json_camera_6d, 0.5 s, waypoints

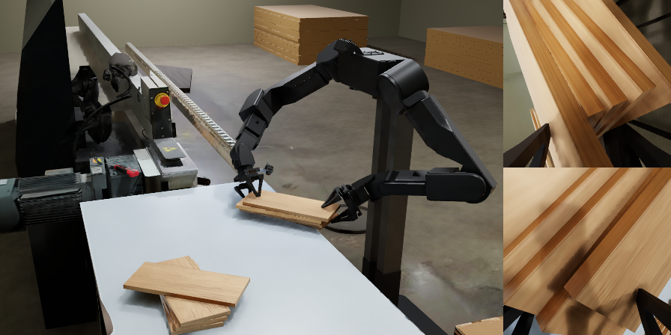R 5 104 2032, 27 93 -23, 36 -32 -88, 85. L 255 150 1915, -84 52 14, 54 79 28, 61. Camera 835, 0 -94 -34
{"right": {"position": [0.005, 0.104, 2.032], "rotation": [0.894, -0.152, 0.422, 0.358, -0.324, -0.876], "gripper": 0.085}, "left": {"position": [0.255, 0.150, 1.915], "rotation": [-0.035, -0.317, 0.948, 0.538, 0.793, 0.285], "gripper": 0.061}}

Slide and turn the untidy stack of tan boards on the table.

{"right": {"position": [0.039, 0.114, 2.014], "rotation": [0.846, -0.205, 0.493, 0.403, -0.361, -0.841], "gripper": 0.083}, "left": {"position": [0.268, 0.143, 1.928], "rotation": [-0.074, -0.345, 0.936, 0.537, 0.777, 0.329], "gripper": 0.060}}
